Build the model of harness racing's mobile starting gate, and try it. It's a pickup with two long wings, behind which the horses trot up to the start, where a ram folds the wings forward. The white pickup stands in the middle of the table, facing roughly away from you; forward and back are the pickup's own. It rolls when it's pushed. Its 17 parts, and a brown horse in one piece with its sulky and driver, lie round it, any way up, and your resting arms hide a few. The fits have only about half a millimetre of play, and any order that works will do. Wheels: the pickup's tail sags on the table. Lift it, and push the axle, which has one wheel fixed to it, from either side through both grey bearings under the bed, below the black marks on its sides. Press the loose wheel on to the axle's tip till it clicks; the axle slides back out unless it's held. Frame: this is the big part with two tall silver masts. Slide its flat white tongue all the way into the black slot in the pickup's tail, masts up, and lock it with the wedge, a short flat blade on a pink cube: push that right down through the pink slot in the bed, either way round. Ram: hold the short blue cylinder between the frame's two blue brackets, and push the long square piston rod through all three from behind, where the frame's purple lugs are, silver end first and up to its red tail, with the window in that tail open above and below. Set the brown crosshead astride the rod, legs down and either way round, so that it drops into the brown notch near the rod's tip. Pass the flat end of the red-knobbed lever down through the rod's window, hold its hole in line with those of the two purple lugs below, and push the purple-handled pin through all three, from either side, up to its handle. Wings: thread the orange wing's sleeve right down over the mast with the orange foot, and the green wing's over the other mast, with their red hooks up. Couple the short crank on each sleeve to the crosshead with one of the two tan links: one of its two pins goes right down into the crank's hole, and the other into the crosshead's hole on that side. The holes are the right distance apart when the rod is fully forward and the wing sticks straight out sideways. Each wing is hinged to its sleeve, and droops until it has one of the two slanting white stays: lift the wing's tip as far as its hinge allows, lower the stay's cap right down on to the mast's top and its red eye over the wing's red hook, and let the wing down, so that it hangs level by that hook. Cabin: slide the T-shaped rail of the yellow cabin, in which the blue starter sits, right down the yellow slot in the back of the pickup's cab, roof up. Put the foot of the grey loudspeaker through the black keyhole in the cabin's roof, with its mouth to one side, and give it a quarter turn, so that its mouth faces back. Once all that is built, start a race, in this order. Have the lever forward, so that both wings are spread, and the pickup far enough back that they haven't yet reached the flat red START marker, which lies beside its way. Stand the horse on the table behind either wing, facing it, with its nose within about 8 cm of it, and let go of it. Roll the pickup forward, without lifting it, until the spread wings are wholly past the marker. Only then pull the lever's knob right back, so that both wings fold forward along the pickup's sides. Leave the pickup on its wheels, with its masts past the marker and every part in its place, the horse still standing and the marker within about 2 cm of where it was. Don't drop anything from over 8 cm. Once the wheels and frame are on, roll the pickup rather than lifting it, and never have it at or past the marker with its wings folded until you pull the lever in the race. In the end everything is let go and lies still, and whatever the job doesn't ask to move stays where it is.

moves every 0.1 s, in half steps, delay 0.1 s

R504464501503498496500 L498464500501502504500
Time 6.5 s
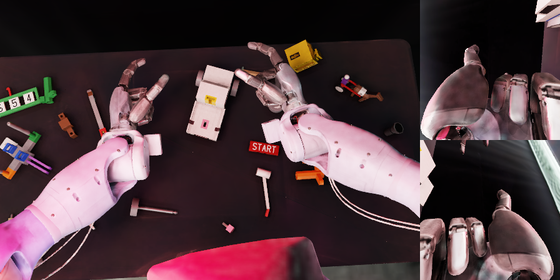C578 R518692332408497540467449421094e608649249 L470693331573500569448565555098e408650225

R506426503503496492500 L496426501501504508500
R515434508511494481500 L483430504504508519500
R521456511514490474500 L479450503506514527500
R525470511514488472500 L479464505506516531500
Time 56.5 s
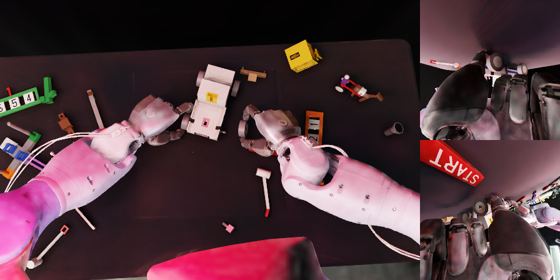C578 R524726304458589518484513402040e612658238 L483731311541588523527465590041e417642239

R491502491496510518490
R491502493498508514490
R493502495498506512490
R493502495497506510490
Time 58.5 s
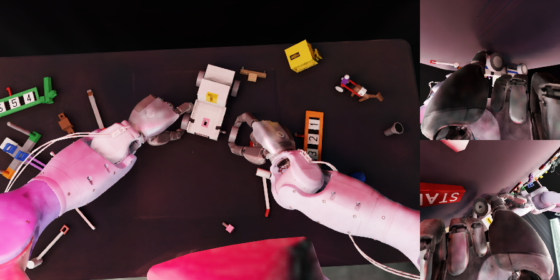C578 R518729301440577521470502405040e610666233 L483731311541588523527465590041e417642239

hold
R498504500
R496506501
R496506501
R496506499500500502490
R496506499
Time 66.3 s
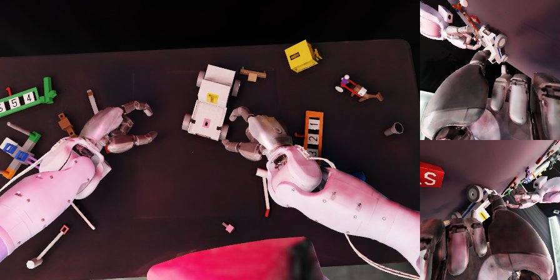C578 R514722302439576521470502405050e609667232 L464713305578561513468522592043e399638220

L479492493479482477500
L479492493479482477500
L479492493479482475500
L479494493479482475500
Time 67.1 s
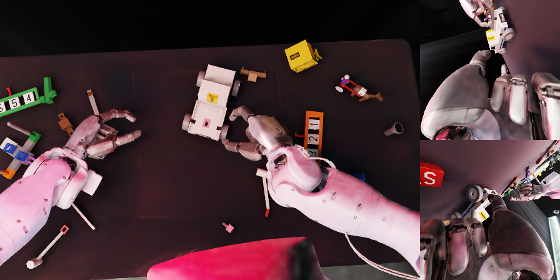C578 R515722302438576521470502405050e609667232 L455710303592533521462562568043e395638213

Re497510490 L479500493481484473500
L479500493481484473500
L479500493479482473500
L478500495479482473500
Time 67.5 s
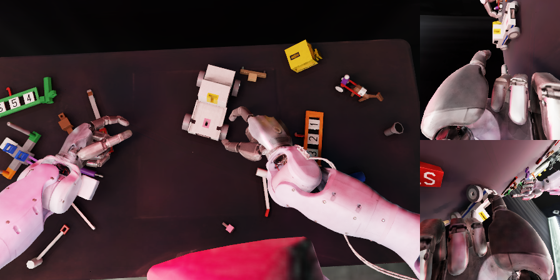C578 R514722302439576521470502405050e609668231 L450710302594518529469578554043e394639210

L478500495481484473500
L479500493483484474500
L477500493484484472500
L477500493484484472500
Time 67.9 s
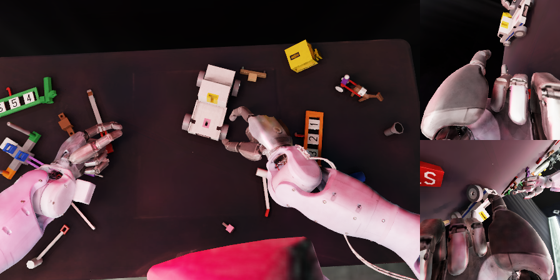C578 R515722302438576521470502405050e609668230 L445710301592503539481590539043e394640207

L477500493484482472500
Re497510490 L479500493484482472500
Re498510488 L479500493486484472500
L479500493486484470500
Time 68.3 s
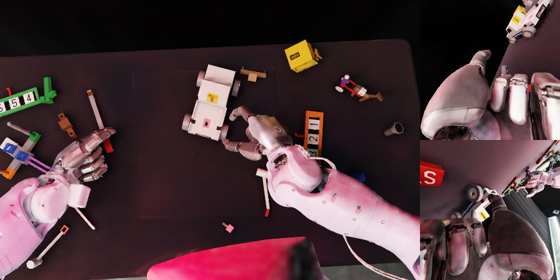C578 R515722302439576521470503405050e609669230 L440710300585489551497597526043e393640205

L477500493486484470500
L477500493486482472500
L477500493486482472500
L477500493488482470500
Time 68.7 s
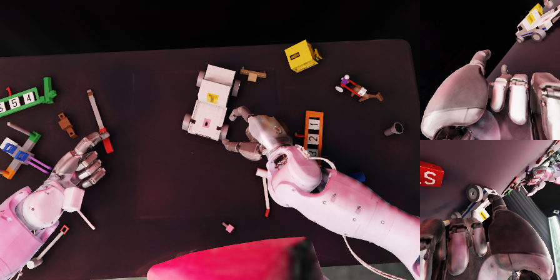C578 R515722302438576521470502405050e609669229 L434710299574477563516597516043e393641202

L477500493490482470500
L477500493490482470500
Re496510487 L477500493490482468500
Re496512487 L479500493490482468500
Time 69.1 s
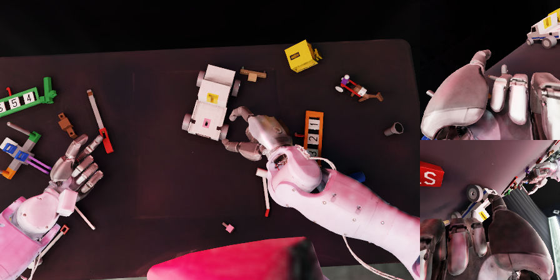C578 R515722302439576521470503405050e609670229 L428710297558467575537592512043e392641200

L477500493490480470500
L477500493490480470500
L477500493492480471500
L477500493492480471500
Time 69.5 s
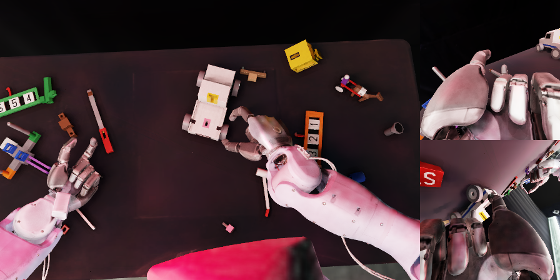C578 R514722302438576521470502405050e608671228 L423710296538462585555582512043e392641198

L477500493492480471500
L475500493494480471500
Re496510487 L475500493494478471500
Re496512485 L477500493494478471500
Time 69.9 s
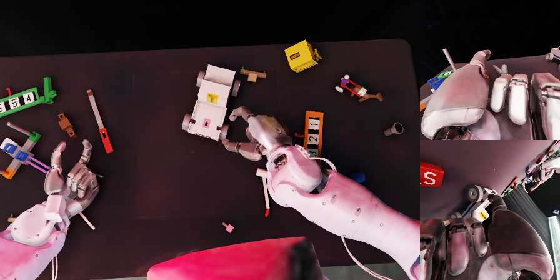C578 R515722302439576521470503405050e608671227 L417711294515461591570569518043e392641196

L477500493496478471500
L475500493496478471500
L475500491496478471500
L475500491496478471500
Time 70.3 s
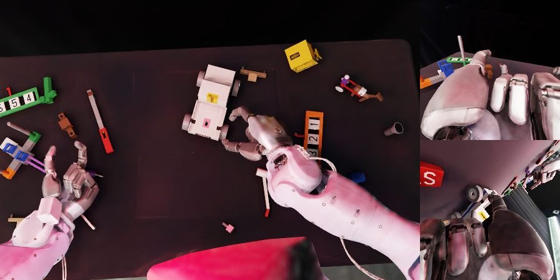C578 R514722302438576521470502405050e608672226 L412711292491464593580553528043e391641194

L477502493496478471500
Re494512487 L475502493496476473500
Re494512485 L475500493497476473500
L475500493497476473500
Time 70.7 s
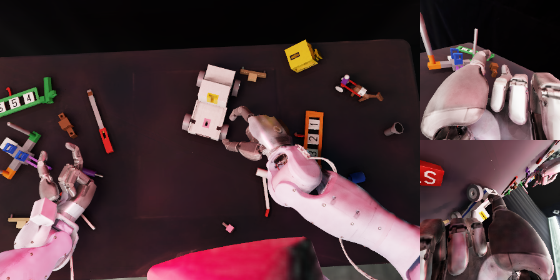C578 R515722302439576521470502405050e607673225 L406712290468471590583537542043e391641192

L475502493497476473500
L475502493497476473500
L477500493497476473500
L475500493497476475500
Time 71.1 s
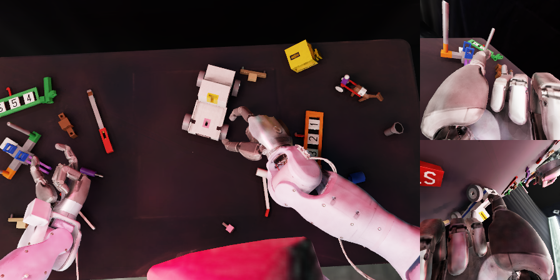C578 R515722302438576521470502405050e607674224 L401713288447482583580521556043e391641191

Re494512485 L477500493497478477500
Re492514485 L486500496500486486500
L486498496500488488500
L483500494498484484500
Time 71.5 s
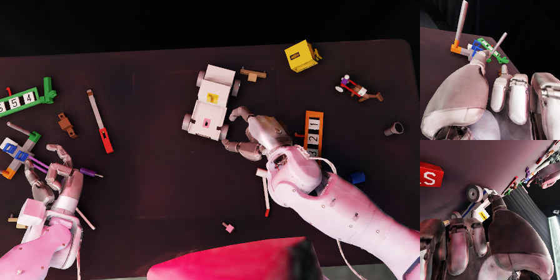C578 R514722302438576521470502405051e606675223 L396713286434491574574511567043e391640190

L484500496498484486500
L486500496500486486500e502506484
L486500496500486486500e502508482
Re492514485 L489504494498488488500
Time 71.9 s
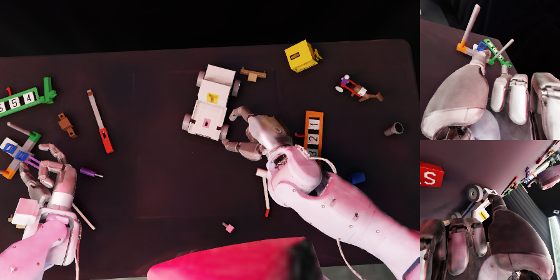C578 R515722302438576521470502405051e606675222 L393713285425499566566503575043e391640188

Re490514483 L490500497497490490500
L490502497497492492500
L490504499499492492500
L490504499499494494500e504514482
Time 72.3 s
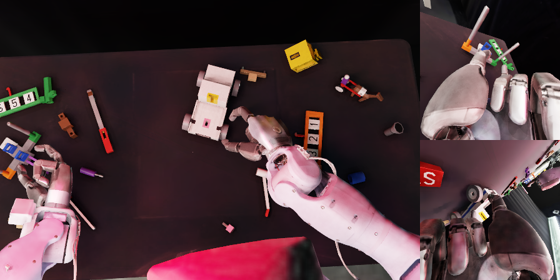C578 R514722302438576521470502405051e605677221 L391713285421506561561499579043e391641187

L492506497499494494500
Re490514483 L494504497499494494500
Re488514482 L496502499499494494500
L496504499
